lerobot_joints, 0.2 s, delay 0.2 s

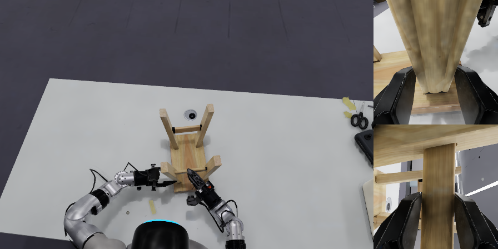R joints 5 -16 2 -16 -72 -36 -3, 294 -42 140, 72 68 13, -14 -4 99, 28. L joints -43 53 -70 13 -52 -24 -37, 295 15 89, 20 -95 -24, -97 -17 -15, 34. Camera -30 -50 1043, 49 3 -87, 6 -100 0
{"right_j1.pos": 5.4, "right_j2.pos": -15.7, "right_j3.pos": 2.4, "right_j4.pos": -15.5, "right_j5.pos": -72.3, "right_j6.pos": -36.4, "right_j7.pos": -2.5, "right_grip.pos": 33, "left_j1.pos": -43.1, "left_j2.pos": 53.1, "left_j3.pos": -70.1, "left_j4.pos": 12.6, "left_j5.pos": -51.8, "left_j6.pos": -23.8, "left_j7.pos": -37.2, "left_grip.pos": 40}

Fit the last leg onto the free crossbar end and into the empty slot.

{"right_j1.pos": 5.5, "right_j2.pos": -16.8, "right_j3.pos": 3.7, "right_j4.pos": -8.2, "right_j5.pos": -78.1, "right_j6.pos": -36.5, "right_j7.pos": -8.0, "right_grip.pos": 0, "left_j1.pos": -43.0, "left_j2.pos": 50.3, "left_j3.pos": -72.3, "left_j4.pos": 17.2, "left_j5.pos": -49.8, "left_j6.pos": -22.8, "left_j7.pos": -37.2, "left_grip.pos": 1}
